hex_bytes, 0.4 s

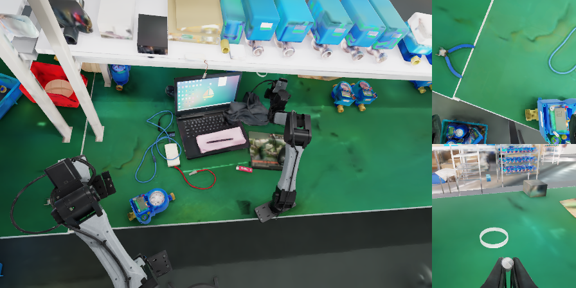R 490 971 927, 9 8 99, 100 1 -9, 7. L -261 770 232, -23 87 44, 89 1 45, 98. Camera 1095, 15 87 47, 99 -17 0

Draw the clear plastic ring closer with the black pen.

80D8038087F38047FEFFF800800800800800800000
